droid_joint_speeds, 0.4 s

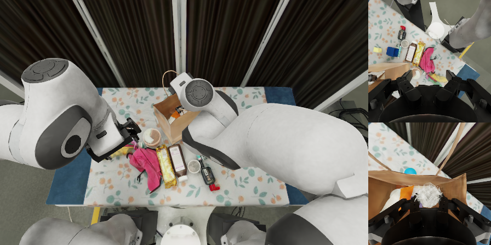R joints 5 3 18 -142 -31 169 -35, 514 -12 196, 42 8 -90, 61 -76 22, 41. L joints -15 -48 5 -154 -3 101 85, 269 182 335, -11 -8 -99, -62 78 1, 85. Camera 121 -23 901, 39 4 -92, 5 -100 -2

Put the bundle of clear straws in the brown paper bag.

[0.03, 0.00, -0.02, 0.00, -0.05, -0.01, 0.05, 0.36, 0.00, 0.00, 0.00, 0.00, 0.00, 0.00, 0.00, 0.00]
